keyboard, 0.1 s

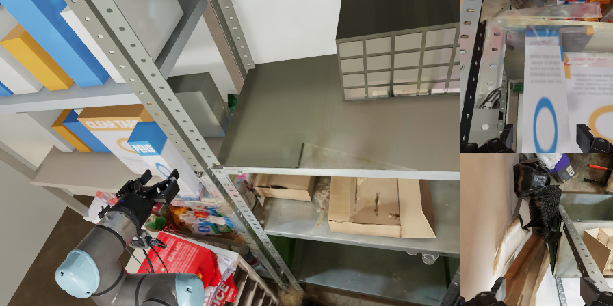R 406 501 130, 11 88 46, -97 -1 26, 87. L -382 545 454, 22 35 91, -97 0 23, 77. Camera 929, -27 73 63, 94 35 0

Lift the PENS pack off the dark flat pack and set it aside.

L> d1 w5 x1
